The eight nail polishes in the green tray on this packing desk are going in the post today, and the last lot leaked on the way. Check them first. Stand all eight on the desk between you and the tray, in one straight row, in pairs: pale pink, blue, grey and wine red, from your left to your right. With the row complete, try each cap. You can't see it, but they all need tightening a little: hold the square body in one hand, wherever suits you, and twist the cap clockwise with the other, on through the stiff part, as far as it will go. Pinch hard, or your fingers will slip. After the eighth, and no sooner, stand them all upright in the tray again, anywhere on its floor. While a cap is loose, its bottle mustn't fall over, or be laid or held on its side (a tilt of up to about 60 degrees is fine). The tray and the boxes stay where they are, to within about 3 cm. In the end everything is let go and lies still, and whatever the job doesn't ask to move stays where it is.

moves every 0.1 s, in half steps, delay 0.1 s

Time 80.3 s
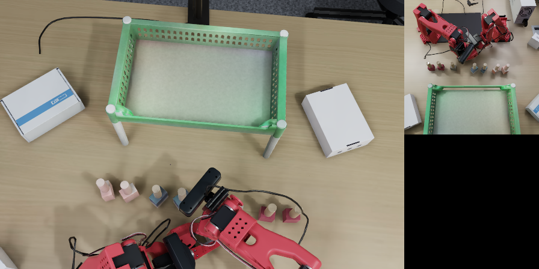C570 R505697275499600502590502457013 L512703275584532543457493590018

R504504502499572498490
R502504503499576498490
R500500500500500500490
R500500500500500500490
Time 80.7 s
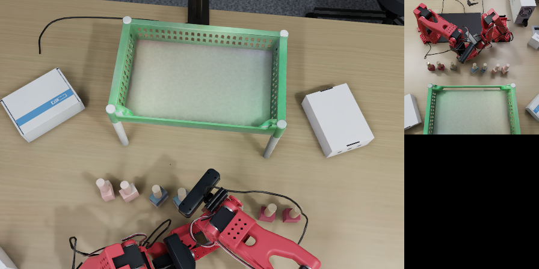C570 R505698276499600503569503428013 L512703275585532542457493590019

R501500502500524500490
R500500500500510500490
hold
hold
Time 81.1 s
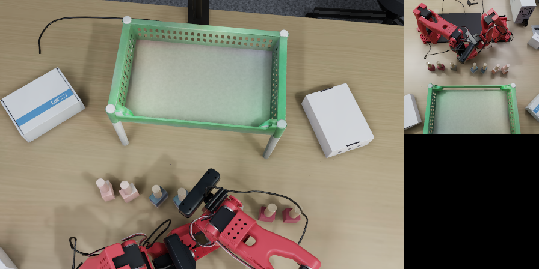C570 R505698276499600503566503425013 L512703275585532542457493590018

R501500502500536500490
R504500502500570500490
R504502502500576500490
R504502502500576500490
R503500500500542500490 L500500500500500500536
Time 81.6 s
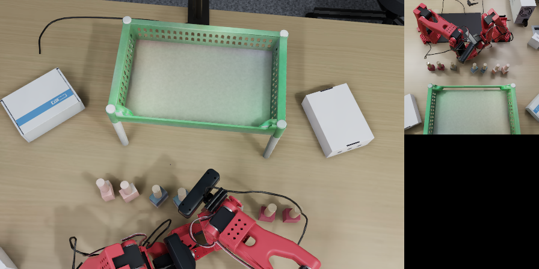C570 R506698276499600503526503403014 L512703275585532542457493590019

R502500499499510498490 L500500500500500500536
R500502500 L500500500500500500529
L502500499500502500510
hold
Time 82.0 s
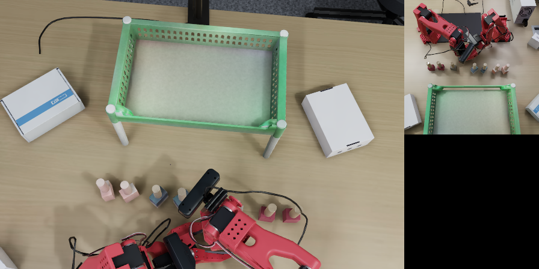C570 R506698276499600503515503401013 L512703275584532543457493590053

hold
hold
hold
L476494501500494500500
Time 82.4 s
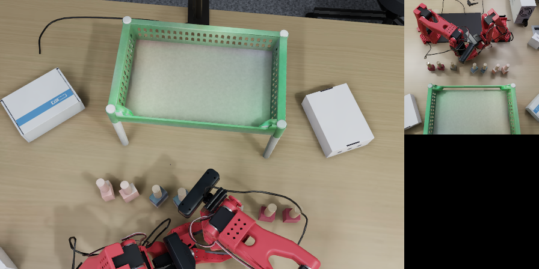C570 R506698277500600503514503401013 L512703275584532543457493590053

L450488503500488500500
R501488502 L442484496490490520500
R501488502 L467490492488496521500
R499480506502496503490 L471494492485496524500
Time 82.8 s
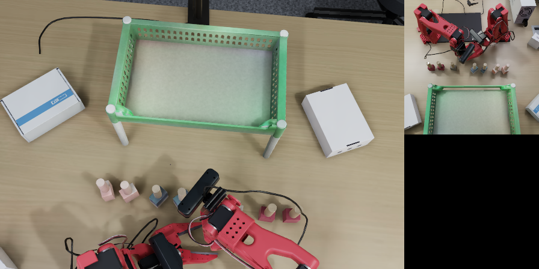C570 R507698276503600500514500401013 L504702275578542546453493588053

R498482507504496505490 L470496490485496526500
R489484538505464506490 L485494496494498512500
R485484566503432508490 L496500501
R483488570506432508490 L523498498508506487500
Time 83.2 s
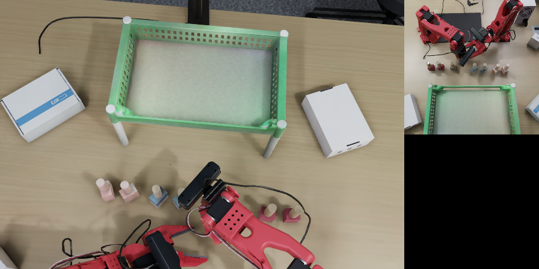C570 R506697282505600498539496408013 L500701273572555543452493588053

R483496560505436506490 L548496494512514473500
R488500537505464506490 L557494492514516469500
R493502518508490507490 L556492495516514468500
R495500506505494504490 L535494496510508480500
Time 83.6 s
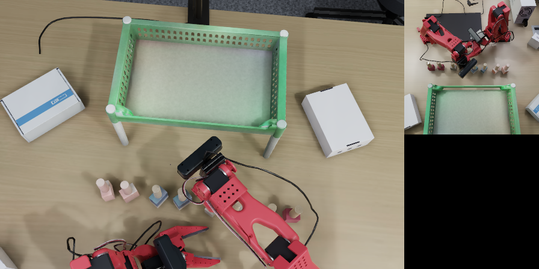C570 R504698289502600499563498422013 L508702273582539542457493590053

R496498505 L513494498502504493500
R498498504 L505494496
R498498504 L505496496
R498498504 L505496496
R498498504 L505496496
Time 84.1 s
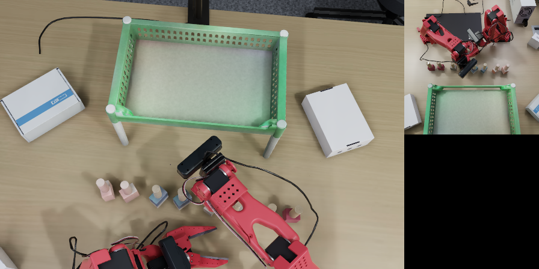C570 R504698289502600500564499423013 L510701273585534541459493591053

L502496499
hold
hold
hold
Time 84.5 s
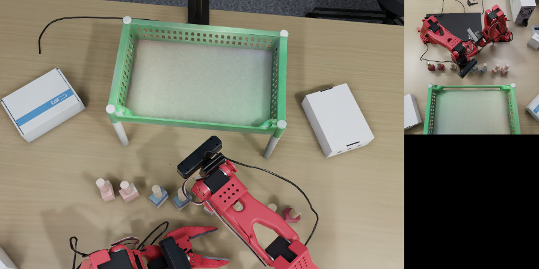C570 R504698290501600501565500424013 L511701273585534541459493591053

hold
hold
R500498500500502500529
R500500500500502500529
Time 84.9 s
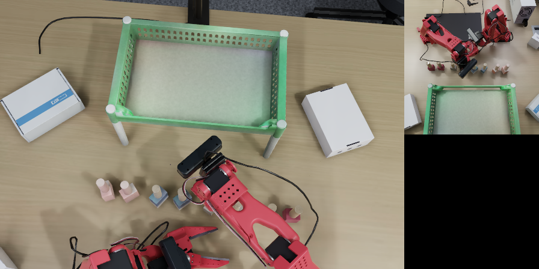C570 R504698290501600501565499424016 L511701273585533541459493591053

R500498500501500502523
R498494501502500503506
hold
hold
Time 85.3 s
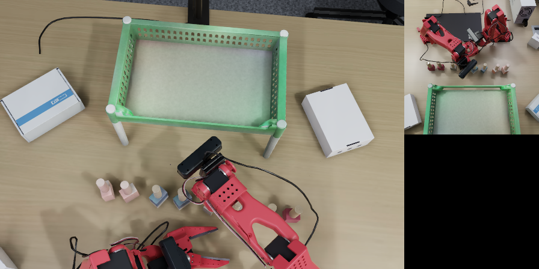C570 R504699289502600500564499424041 L511701273585533541459493591053

hold
R505486494
R510472487
R510454487508500507500
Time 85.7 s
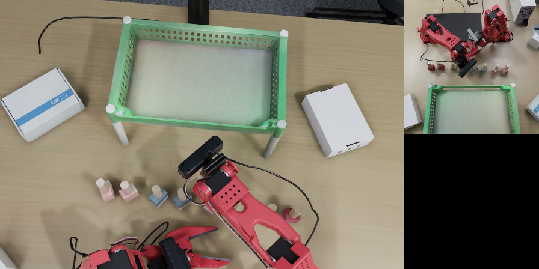C570 R504695289500600503564502424041 L511701273585533541459493591053

R509444488514500512500
R527462490508508507500
R547488492496514498500
R554500492491518494500
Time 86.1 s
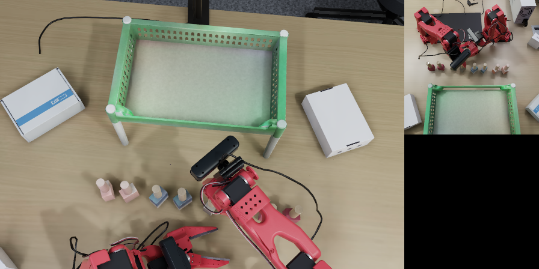C570 R508687288494599509561511422041 L511701273585533541459493591053

R551504492491520494500
R530506493492510496500
R509504496
R502502496
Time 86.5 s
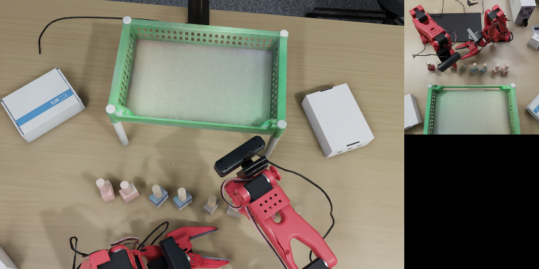C570 R516687287497600506553507415041 L511701273585533541459493591053

R502500496
hold
hold
hold
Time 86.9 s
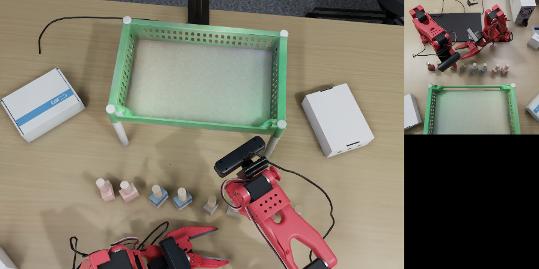C570 R516687287498600506553506415041 L511701273585533541459493591053

hold
R500518500496500498500
R500534500494500495500
R495544504495500496500
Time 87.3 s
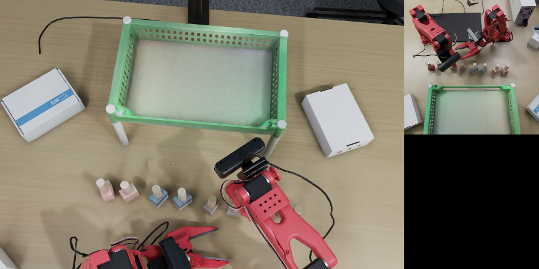C570 R517689287499600504553504415041 L511701273585533541459493591053

R493550508495500496500
R494536509
R494520509
R495510506501500502460
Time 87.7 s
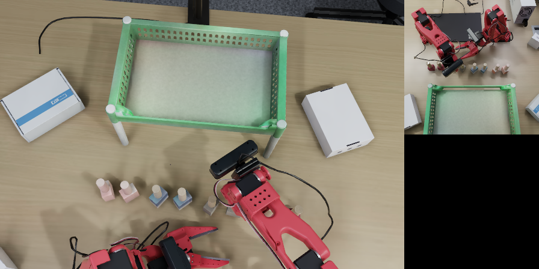C570 R516697288501600500553499415041 L511701273585533541459493591053

R495504504501500502460
R496502505501500502472
R497502502501500502487
R497502502501500502487
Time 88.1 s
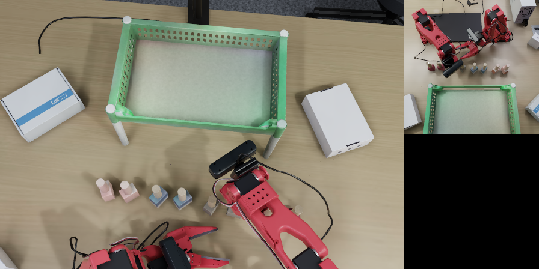C570 R516698288502600500553499415014 L511701273585533541459493591053

R497502502501500502487
R498488487500484500490
R496478471500468500490
R502486439501440502490
R507500410500414500490
R508518441499446498490 L516504505
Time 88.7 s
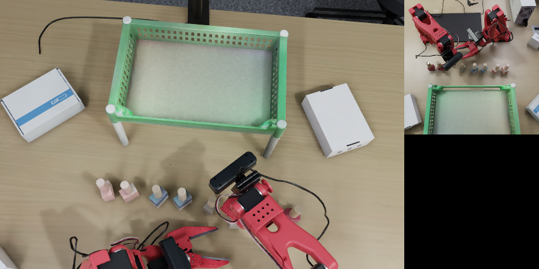C570 R516695279501600500578499438014 L511701273585533541459493591053

R504524479500482500490 L530508510
R501512494 L547514512500504500496
R500504497 L557518510
R500504497 L543510500500506500490
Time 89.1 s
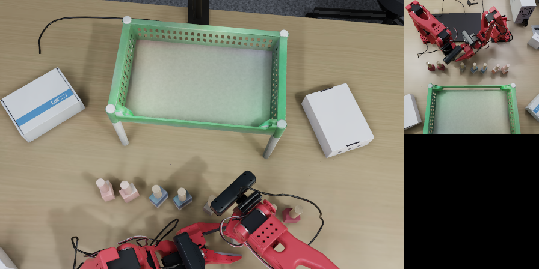C570 R517698274499600502587501451013 L518702275586532539461494592052

R500502497 L525506494500506500492
L511506494501504502460
R500504497 L502506499501500502460
L498506501500500503470
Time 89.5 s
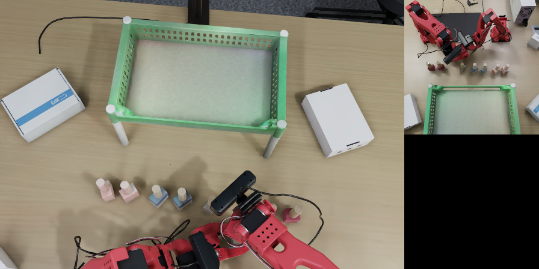C570 R516698274499600502587502452013 L524702274588531536464494593025

R503502498 L497506502500498503483
R503502498 L497504502501498502482
R503502498 L496506505500498503482
L498504504
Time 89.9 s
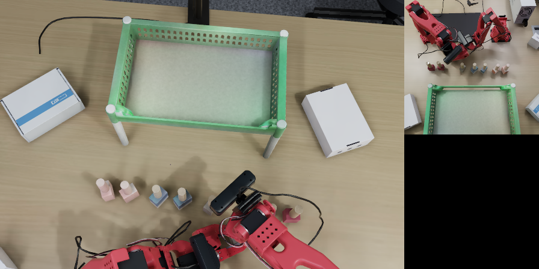C570 R516698274499600502588502452013 L524702273588531535465494593019

L497504502
L498504501
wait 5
R500502500500520500490
R501504502500538500490
R503504500499556498490
R503504500499572498490
R503504500499576498490
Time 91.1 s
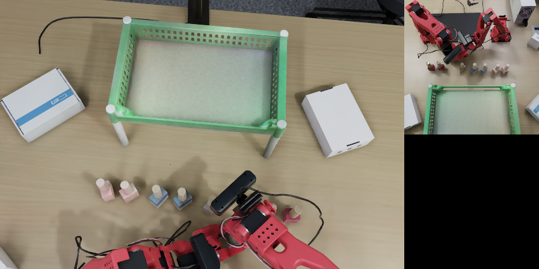C570 R517698275499600503567503426013 L524702273588531535465494593019

R503504500499576498490
R500500500500500500490
R500500500500500500490
R500502500500526500490
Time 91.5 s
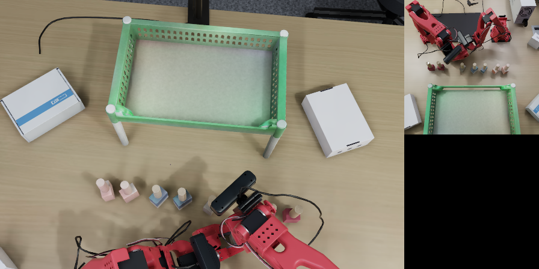C570 R517698275499600503541503409013 L524702273588531535465494593019

R500502500500510500490
hold
hold
R500500500500526500490
R503500500500550500490
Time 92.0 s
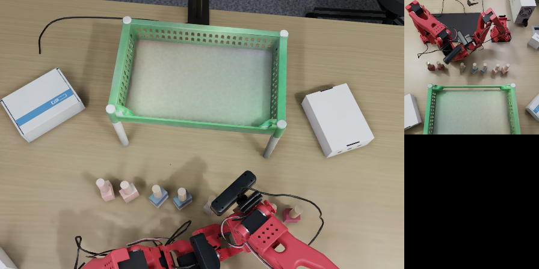C570 R518698275499600503530503405013 L524702273588531535465494593019

R503500500500556500490
R503500500500556500490
R502500499500532500490 L500500500500500500536
R500500500500508500490 L500500500500500500536
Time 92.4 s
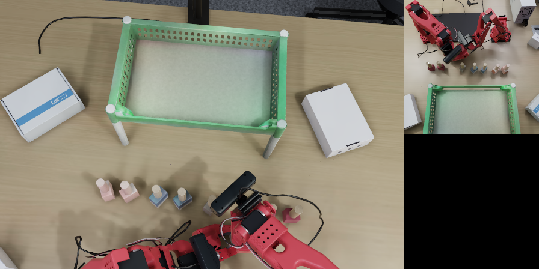C570 R518698276500600503498503400013 L524703273588532535465494593021

L503494500500500497529
L504488499504502495510
L504492499
L504492499
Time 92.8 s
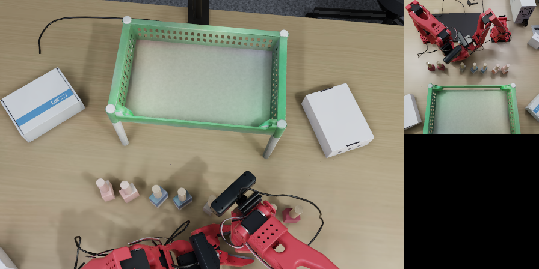C570 R518698276500600503496503400013 L523705273587534536465493593053

L502494499
L502496499
L475492504500494497500
L450486510499488498500
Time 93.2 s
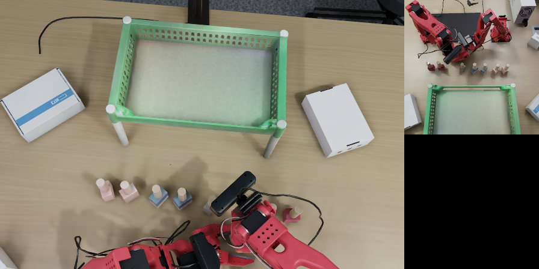C570 R518698276500600503495503400013 L522704273587533536464493593053

R500488503 L438488501498490501500
R501476504500498500490 L440486487500494500500
R494476535500462500490 L465492494
R483478568504428505490 L491498502
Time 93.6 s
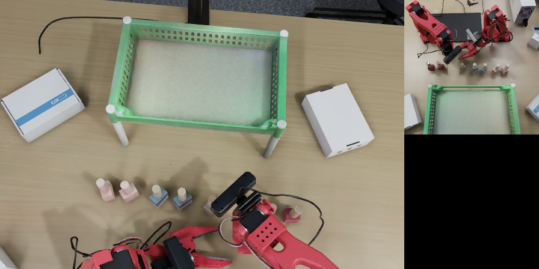C570 R519697275504600498502498400013 L511701273585534540460493591053

R482488573506428508490 L532498496500506497500
R482496566506430508490 L563498490500514497500
R488500541506460505490 L574500489500516500500
R493502520509490506490 L573502490498514501500
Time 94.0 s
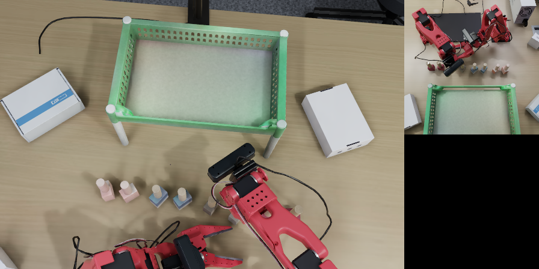C570 R516698287503600497550496414013 L519700273587532537464493593053

R496500511506496505490 L542500493500508500500
R498496507505498504490 L511500494
R499496506 L499506496
R498496507 L499506496
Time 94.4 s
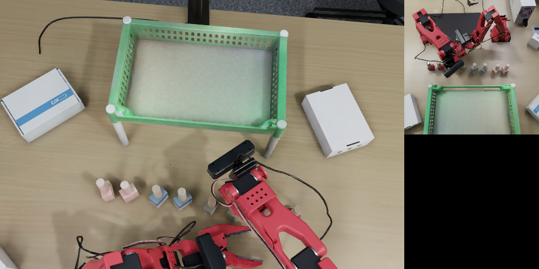C570 R515698288502600500553499415013 L526699272589530533467493594053

R498496507 L499504496
R499496506 L499506496
R499496506 L499504496
R498496504 L500504497
R498498504
R500498503
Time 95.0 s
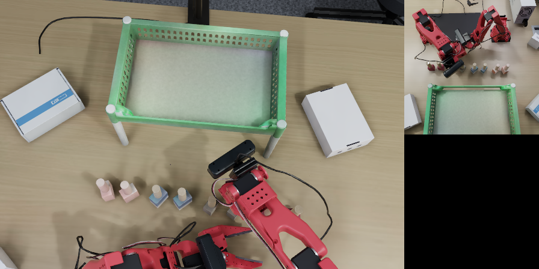C570 R515698288501600500553499415013 L526700272589531533468493594053

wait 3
R500498500500500500529
R500500500500500500529
R500500500500500500523
R499500498500498500507
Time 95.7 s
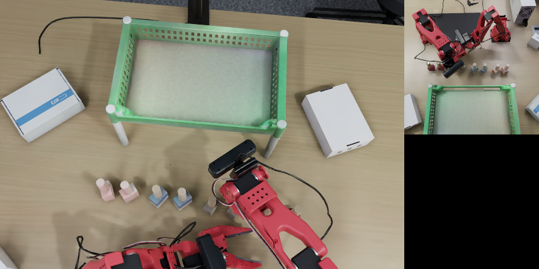C570 R516698288501600500553500415040 L526700272589532533468493594053

hold
hold
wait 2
R504486492
R508472487
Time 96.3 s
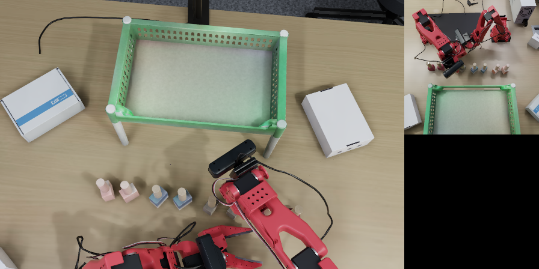C570 R516698288501600501553500415041 L526700272589532533468493594053

R509452486501500502500
R508440487504500502500
R518456494505506504500
R531480494501512502500
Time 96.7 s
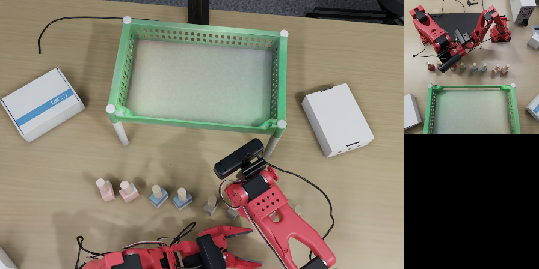C570 R517688286499600503553503415041 L526700272589532533468493594053

R552492493500524500500
R567494490500532500500
R556498491497530500500
R538502491494522499500
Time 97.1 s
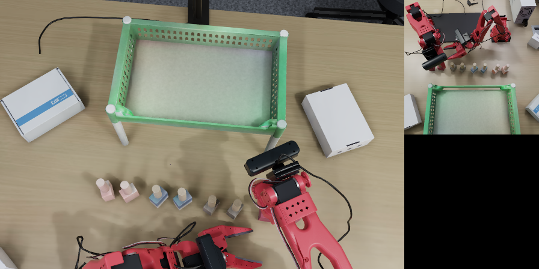C570 R529686286499600505534505406041 L526700272589532533468493594053

R520502493496510498500
R506500495
R502500496
R502500496
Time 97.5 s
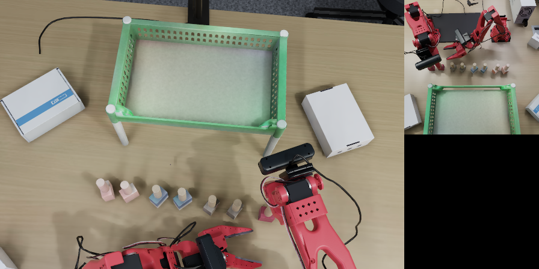C570 R532686285500600504530504405041 L526700272589532533468493594053

R502500496
R502500496
hold
hold
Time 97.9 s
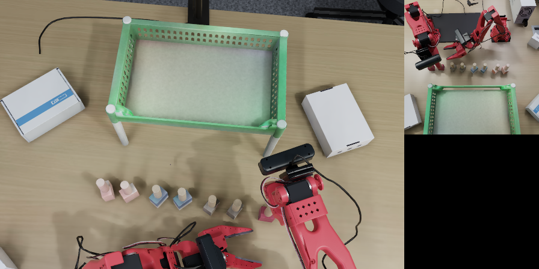C570 R532686285500600504530504405041 L526700272589532533468493594053

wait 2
R500516500497500500500
R500532500
R498544507497500500500
R497550512
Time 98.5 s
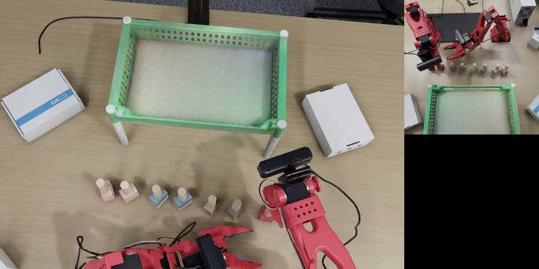C570 R532692285500600502530501405041 L526700272589532533468493594053

R498536511
R499518508
R498508507500502500460
R498504504500502500460
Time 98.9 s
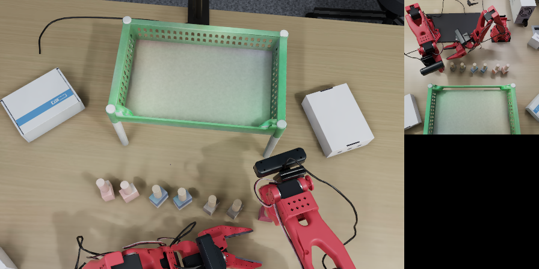C570 R532697286501600500530499405028 L526700272589532533468493594053

R498502504501500502472
R498502504501500502486
R498502504501500502486
R498502504501500502486
R497490490500490500490
R498478474500478500490
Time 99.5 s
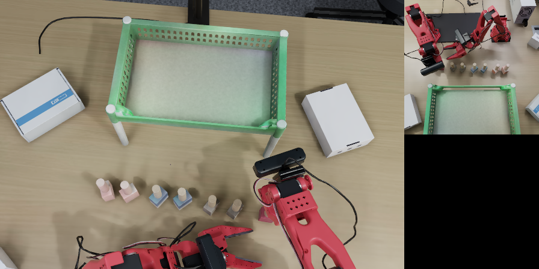C570 R532697286501600500531499405014 L526700272589532533468493594053

R504486439500456500490
R508502414501438502490
R507518440497462500490 L515504504
R502522479497488500490 L528508507
